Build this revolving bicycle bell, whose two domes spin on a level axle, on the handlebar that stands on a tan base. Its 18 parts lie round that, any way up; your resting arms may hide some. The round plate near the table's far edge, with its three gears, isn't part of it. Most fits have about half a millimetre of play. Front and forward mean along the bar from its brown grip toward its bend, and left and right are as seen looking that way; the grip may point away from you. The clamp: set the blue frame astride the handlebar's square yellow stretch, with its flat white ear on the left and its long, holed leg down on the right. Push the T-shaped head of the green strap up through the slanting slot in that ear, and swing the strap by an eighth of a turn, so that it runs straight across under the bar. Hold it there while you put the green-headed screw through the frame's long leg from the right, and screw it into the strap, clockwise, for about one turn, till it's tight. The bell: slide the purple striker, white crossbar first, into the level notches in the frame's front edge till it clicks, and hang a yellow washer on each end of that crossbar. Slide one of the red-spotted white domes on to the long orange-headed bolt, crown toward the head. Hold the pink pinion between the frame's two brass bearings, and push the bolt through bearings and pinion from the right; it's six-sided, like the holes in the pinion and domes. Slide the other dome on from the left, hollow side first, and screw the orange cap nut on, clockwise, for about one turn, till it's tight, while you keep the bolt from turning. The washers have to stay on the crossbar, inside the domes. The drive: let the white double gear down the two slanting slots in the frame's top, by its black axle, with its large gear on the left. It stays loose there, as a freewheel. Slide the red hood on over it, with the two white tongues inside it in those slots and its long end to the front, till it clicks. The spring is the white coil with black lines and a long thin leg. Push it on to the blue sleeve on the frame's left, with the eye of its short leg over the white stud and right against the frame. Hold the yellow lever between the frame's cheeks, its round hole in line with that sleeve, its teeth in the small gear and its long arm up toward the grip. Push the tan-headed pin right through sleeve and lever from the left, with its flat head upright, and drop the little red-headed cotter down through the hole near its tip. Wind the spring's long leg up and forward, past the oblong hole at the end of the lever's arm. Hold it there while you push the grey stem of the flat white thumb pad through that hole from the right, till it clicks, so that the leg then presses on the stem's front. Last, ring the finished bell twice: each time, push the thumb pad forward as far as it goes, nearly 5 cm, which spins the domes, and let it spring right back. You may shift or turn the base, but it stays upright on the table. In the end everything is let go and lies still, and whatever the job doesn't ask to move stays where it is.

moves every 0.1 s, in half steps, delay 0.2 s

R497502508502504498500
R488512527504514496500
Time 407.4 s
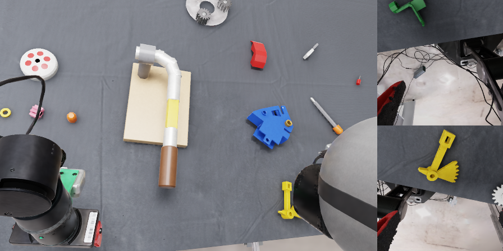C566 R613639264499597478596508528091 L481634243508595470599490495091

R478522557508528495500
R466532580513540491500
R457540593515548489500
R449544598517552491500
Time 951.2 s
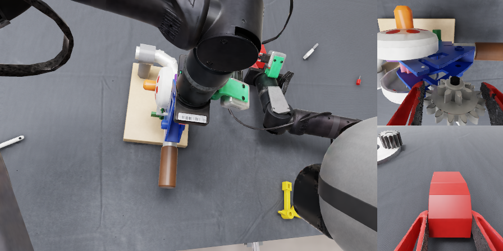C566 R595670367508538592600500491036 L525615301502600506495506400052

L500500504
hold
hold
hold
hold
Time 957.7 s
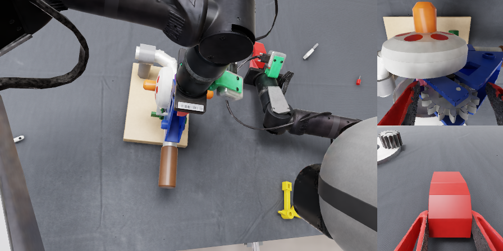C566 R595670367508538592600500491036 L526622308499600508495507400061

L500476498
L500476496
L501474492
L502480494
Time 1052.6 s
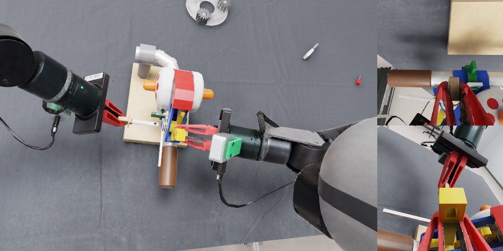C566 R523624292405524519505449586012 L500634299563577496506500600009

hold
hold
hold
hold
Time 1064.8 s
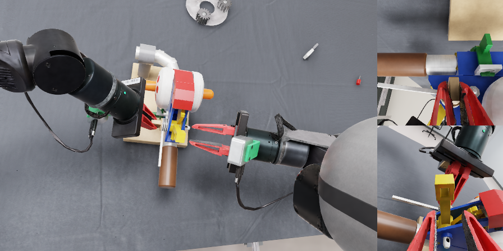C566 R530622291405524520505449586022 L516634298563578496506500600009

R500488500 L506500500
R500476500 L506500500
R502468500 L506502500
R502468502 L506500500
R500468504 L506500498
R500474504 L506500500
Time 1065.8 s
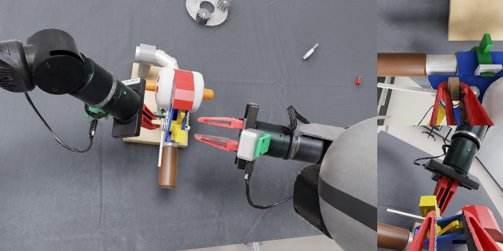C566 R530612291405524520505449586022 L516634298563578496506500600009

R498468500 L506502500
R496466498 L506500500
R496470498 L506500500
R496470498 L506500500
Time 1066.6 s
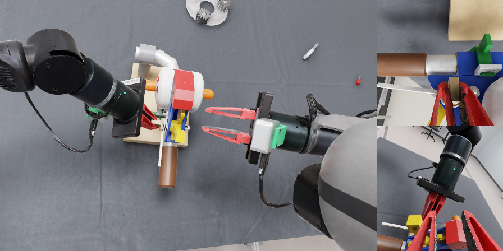C566 R530601291405524520506449586022 L516634298563578496506500600009

R498486498 L506502500
R498496500 L506502500
L506500498
L506500498
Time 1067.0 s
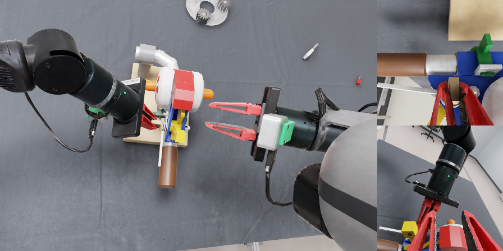C566 R530597291405524520506449586022 L516634298563578496506500600009

L506500500
L506500500
L506500500
L506502500
L506500500
L506500500
L506502498
L506500500
L506500500
R502500502 L506502500
R503506510504502496500 L506500500
R506512525508504495500 L506500500
R511520539511506491500 L506502500
R518528551513508489500 L506500500
R525534564515512485500 L506500500
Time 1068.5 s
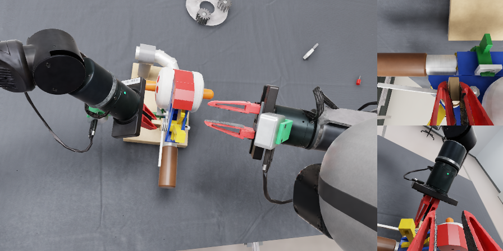C566 R530599294406526522504445583022 L516634298563578496506500600009

R533542575517514481500 L506502500
R540548581520514477500 L506500500
R549554590520514475500 L506500500
R559558595520514473500 L506500500
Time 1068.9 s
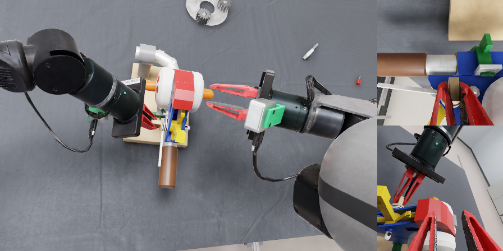C566 R535606307411534532502434575022 L516634298563578496506500600009

R571562600520516469500 L506500500
R581564598520514467500 L506500500
R591568599521514463500 L506500500
R605570600519514461500 L506500500
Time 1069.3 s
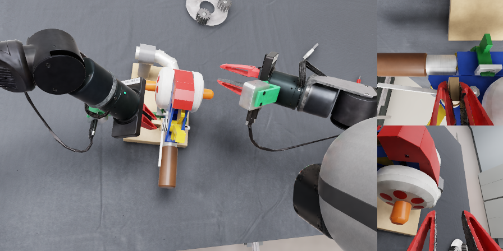C566 R546617325423545545492423563022 L516634298563578496506500600009

R613570595517512459500 L506502500
R626570592515512457500 L506502500
R636570584513510457500 L506500498
R645568577509510455500 L506500498
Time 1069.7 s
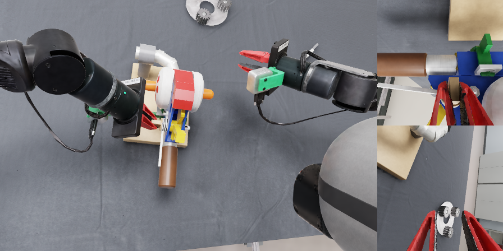C566 R566630343440557556472419552022 L516634298563578496506500600009

R653568570507508454500 L506500500
R658562560505506454500 L506502500
R665560550501506456500 L506502500
R667556541499506456500 L506500500
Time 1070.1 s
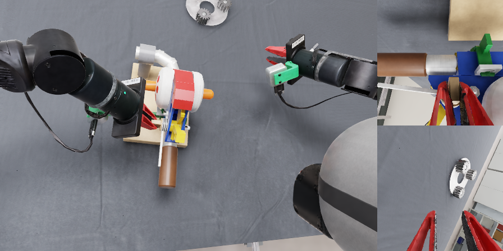C566 R593642357462568562448428547022 L516634298563578496506500600009

R670552531497504456500 L506500500
R667548520495502458500 L506500500
R666542510493502461500 L506500500
R664538502491502463500 L506500500
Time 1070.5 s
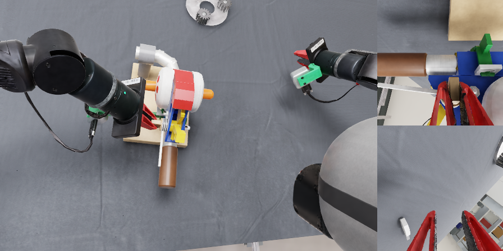C566 R623652364484577562428448546022 L516634298563578496506500600009

R659534494491502465500 L506502500
R651528489488500467500 L506500500
R642524482486500471500 L506500500
R632518480488502473500 L506502500
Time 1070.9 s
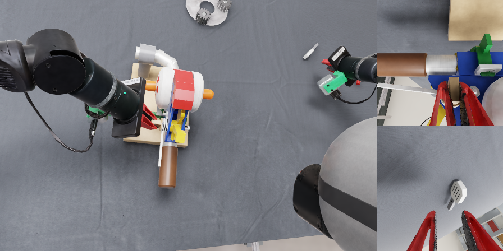C566 R651658365502583556416471546022 L516634298563578496506500600009

R620516477490500475500 L506500500
R606514474490500479500 L506500498
R596510473489500483500 L506502500
R582508476491500485500 L506500500
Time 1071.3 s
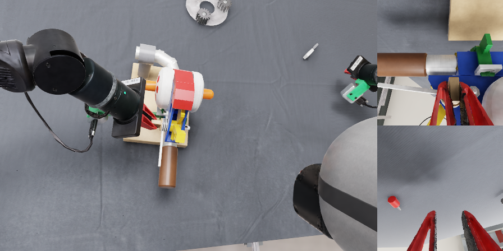C566 R672661362515585550412488546022 L516634298563578496506500600009

R568506479493500487500 L506500500
R551504482493500491500 L506500500
R535502487496502496500 L506502500
R521502492 L506500500
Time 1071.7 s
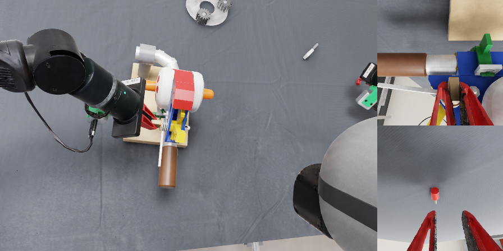C566 R683662359521586546411498545022 L516634298563578496506500600009

R514502495 L506500500
R510502497 L506502498
R510500497 L506500500
R510500497 L506500500
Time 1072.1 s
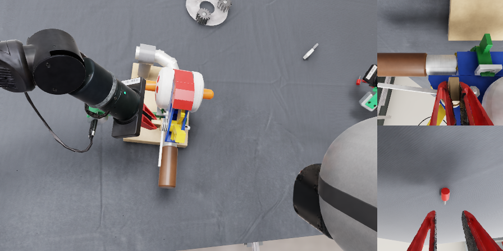C566 R685662358522586545411498546022 L516634298563578496506500600009

R508500497 L506500500
R508500497 L506500500
R506500496 L506502500
R504500498 L506500500
L506500500
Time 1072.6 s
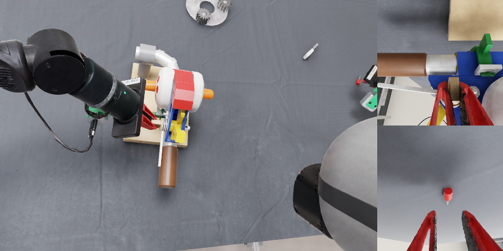C566 R686662358523586545412499547022 L516634298563578496506500600009

L506502500
L506500500
L506500498
L506500500
R499510508500498500506 L506500500
R497518514500498498506 L506500500
R493522514 L506502500
R479516512 L506502500
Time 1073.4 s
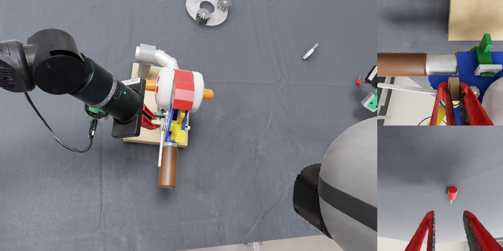C566 R689663358524586545412500547027 L516634298563578496506500600009

R483516511 L506500498
R491516511 L506500498
R493518512 L506502500
R489518511502498500500 L506500500
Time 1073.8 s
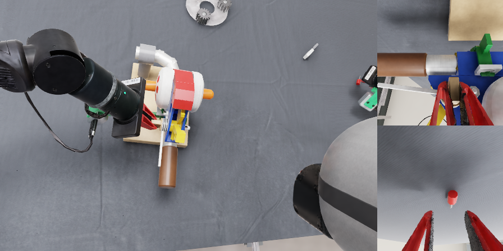C566 R688666360524586546412500547028 L516634298563578496506500600009

R487518509 L506500500
R487518507 L506500500
R489516507 L506500500
R489514509 L506500500
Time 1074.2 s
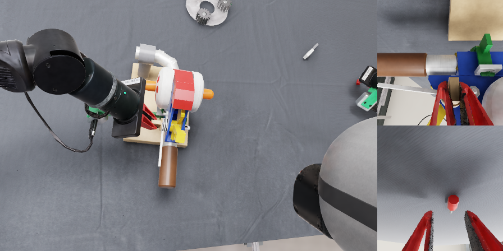C566 R688668361524585546411500546028 L516634298563578496506500600009

R489512507 L506500500
R489510507 L506500500
R490510505 L506500500
R490508505 L506502500
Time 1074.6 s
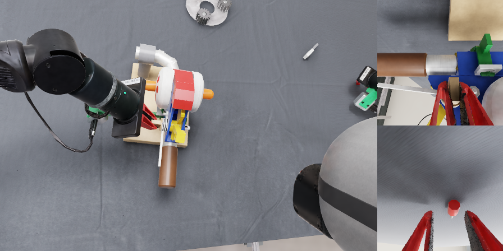C566 R689670362525585547411500546028 L516634298563578496506500600009

R488508505 L506500500
R490508505 L506500500
R490508505 L506500500
R490508503 L506500500
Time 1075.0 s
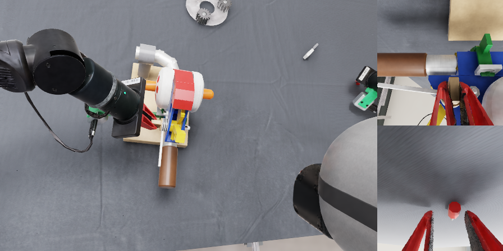C566 R689671363525585547411500546028 L516634298563578496506500600009

R488510503 L506500500
R488510505 L506502500
R488510505 L506502500
R488508505 L506500498
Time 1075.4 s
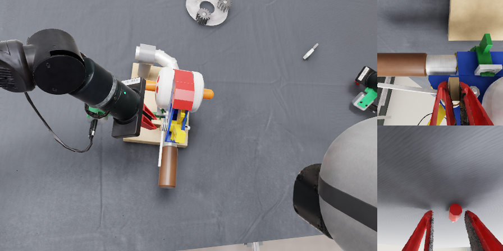C566 R689672363525585547411500546028 L516634298563578496506500600009

R488508503 L506500498
R490508503 L506500500
R490510505 L506500500
R490508505 L506500500
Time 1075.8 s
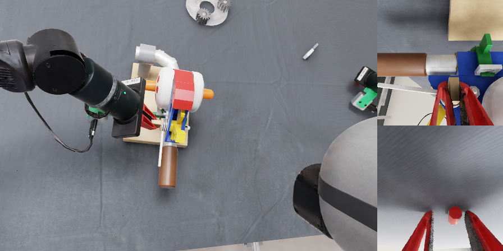C566 R690673364525585547411500546028 L516634298563578496506500600009

R488508503 L506500500
R486506503 L506500500
R488504501 L506500500
R488504501 L506500500
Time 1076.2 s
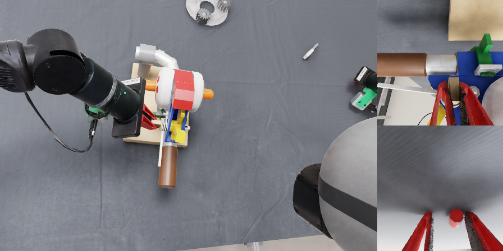C566 R690673364525585547411500546028 L516634298563578496506500600009

R488504501 L506500500
R490502501 L506500500
R494502502 L506500500
L506500500
L506500500
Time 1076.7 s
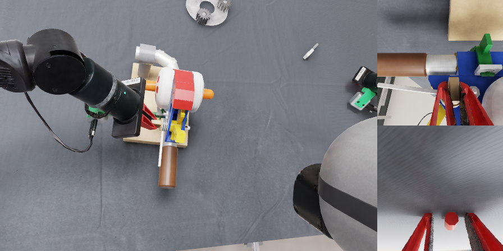C566 R688674364524585547411500546028 L516634298563578496506500600009

L506500500
L506502500
L506502500
L506500500
R500498498 L506500498
R500498496 L506500500
R502498494 L506500500
R504496494 L506500500
R506498494 L506500500
R506498496 L506500500
R508498497 L506500500
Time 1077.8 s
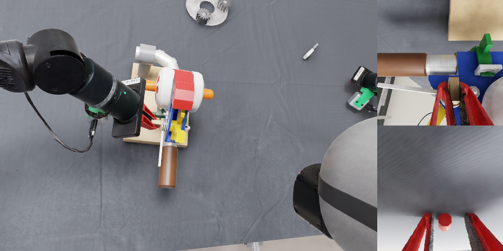C566 R687674364523585547411499545028 L516634298563578496506500600009

R508498497 L506500500
R508498497 L506500500
R508498497 L506500500
R506498496 L506500500
R504500498 L506500498
L506500500
L506502500
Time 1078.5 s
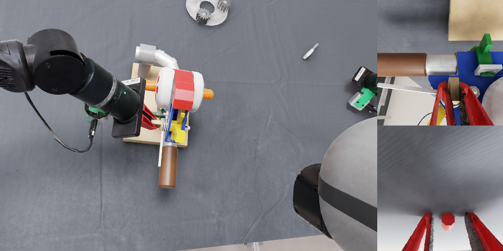C566 R688674364523585547411500546028 L516634298563578496506500600009

L506500500
L506500500
L506502500
R500500500500500500472 L506500500
R500500500500500500472 L506500498
R500500500500500500485 L506500498
R500500500500500500491 L506500500
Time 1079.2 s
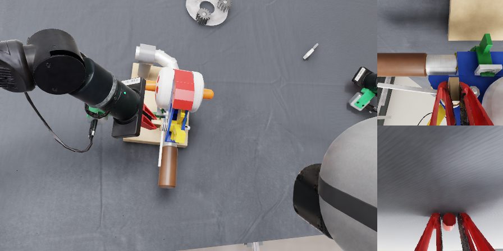C566 R688674364524585547411500546010 L516634298563578496506500600009

R500500500500500500491 L506502500
R500500500500500500491 L506500500
L506500500
L506502498
L506502500
L506500500
L506500498
L506500500
L506500500
L506500500
L506500500
L506500500
L506500500
L506500500
L506500500
R500488502 L506500500
R498476502 L506500500
R500466502 L506500500
R502464504 L506500500
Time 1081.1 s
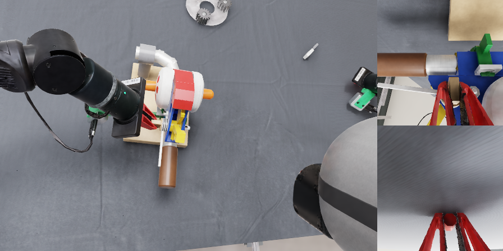C566 R688673363524585546411500546010 L516634298563578496506500600009

R504464504 L506500500
R502466502 L506500500
R502464502 L506500500
R504470502 L506500500
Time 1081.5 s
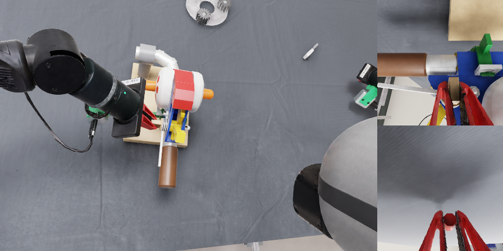C566 R688667364524585546411500546010 L516634298563578496506500600009

R504482502 L506500500
R502492500 L506502500
R500496500 L506500498
L506500500
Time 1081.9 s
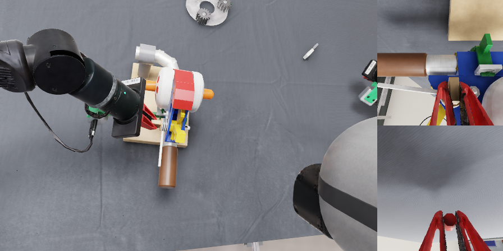C566 R688664364524585547411500546010 L516634298563578496506500600009

L506500500
L506500500
L506500500
L506500500
L506500500
L506500500
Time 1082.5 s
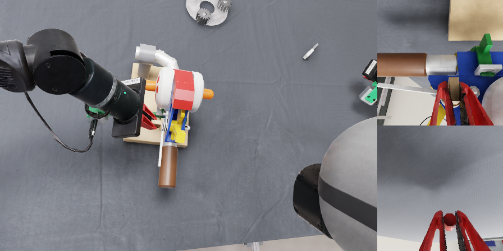C566 R688663364524585546411500546010 L516634298563578496506500600009

L506500500
L506500500
L506500500
R494500500 L506500500
R480500501502502504490 L506500500
R458500501503502508490 L506500500
R438498499505502512490 L506500500
R418498498507502517490 L506500500
R404494493506504521490 L506500500
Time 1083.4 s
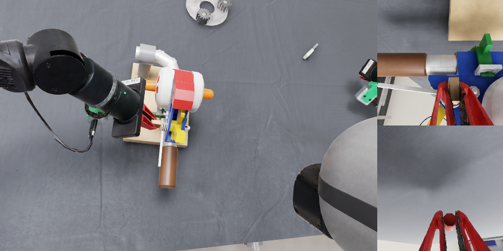C566 R681663363520586547412494548010 L516634298563578496506500600009

R391492486506504523490 L506500500
R379488481506504525490 L506502500
R370484472506504529490 L506500500
R362478466506504533490 L506500500
